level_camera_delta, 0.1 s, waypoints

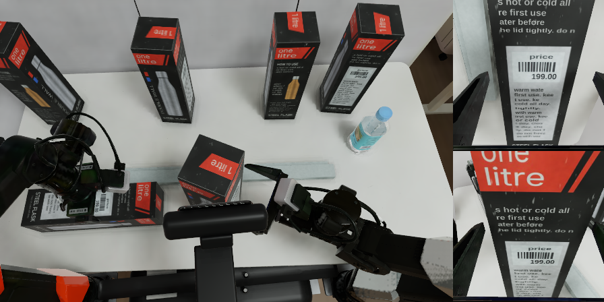R 16 564 169, -92 5 39, 39 0 92, 94. L -303 664 184, 9 100 0, 8 -1 -100, 94. Camera 790, -2 91 41, 100 2 0

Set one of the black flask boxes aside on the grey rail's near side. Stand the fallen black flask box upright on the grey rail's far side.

R507498497500500500501 L528502504501504509501
